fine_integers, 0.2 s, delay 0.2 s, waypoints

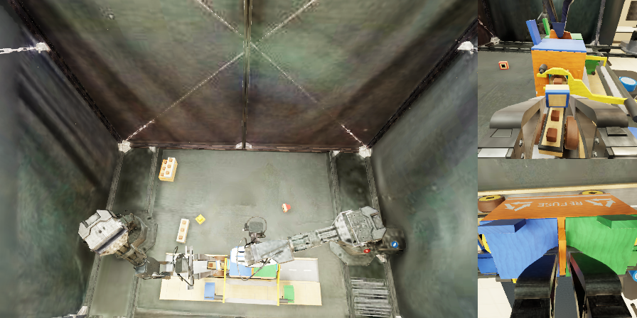R -112 -41 173, 1 0 -100, -2 -100 0, 7. L -125 102 108, 11 -98 -15, -99 -11 1, 30. Camera -224 7 1240, 44 1 -90, 3 -100 0
-11189,-4055,17288,31406,-280,200,679,-12504,10250,10793,14129,-12460,12030,3031

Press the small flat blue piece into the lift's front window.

-11188,-4040,17247,31464,-316,130,0,-12802,9807,10802,14104,-12451,12080,0
